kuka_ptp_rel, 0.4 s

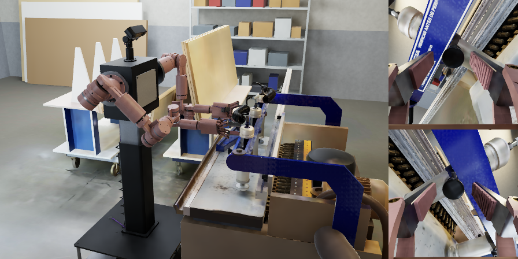R joints -44 96 25 -85 -47 82 21, 559 -71 187, 100 7 -1, 4 -50 87, 55. L joints -93 -101 147 -96 88 76 -20, 536 200 187, 100 6 0, 3 -49 -87, 55. Camera 933 -1742 806, -32 88 -34, 94 34 0

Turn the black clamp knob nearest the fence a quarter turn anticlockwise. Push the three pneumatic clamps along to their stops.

R: PTP_REL {A1 0.04, A2 0.21, A3 -0.07, A4 0.56, A5 -0.33, A6 -0.09, A7 0.26}
R: GRIP(48.9)
L: PTP_REL {A1 -0.14, A2 -0.05, A3 0.02, A4 0.70, A5 0.24, A6 -0.01, A7 -0.62}
L: GRIP(48.3)
